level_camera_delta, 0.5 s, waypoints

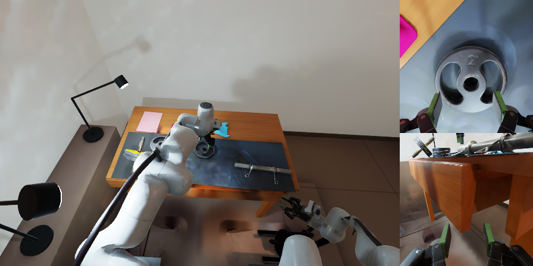R 552 1202 472, -81 3 58, 58 1 81, 52. L 62 1025 790, 3 100 4, 71 0 -71, 78. Camera 1097, 2 76 65, 100 -3 0

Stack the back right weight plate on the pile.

R500500500500499500501 L504533492497497503501
